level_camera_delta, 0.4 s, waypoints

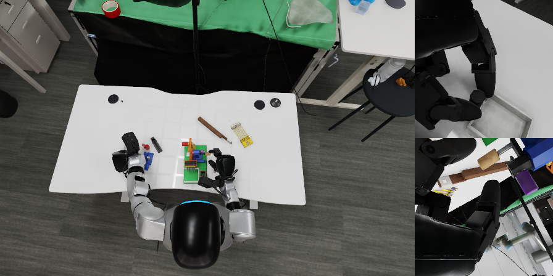R 12 1011 295, -50 61 61, -1 -71 71, 38, tips 3 62 135, 1 109 129, -42 45 65. L -390 1058 328, -2 87 50, 100 1 2, 15, tips 16 -74 124, 14 -95 130, -36 -43 61. Camera 1091, 0 93 36, 100 0 0

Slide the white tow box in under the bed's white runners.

R500500500499500501507t500502500i500499500 L510468492500501499485i500500500m500500500
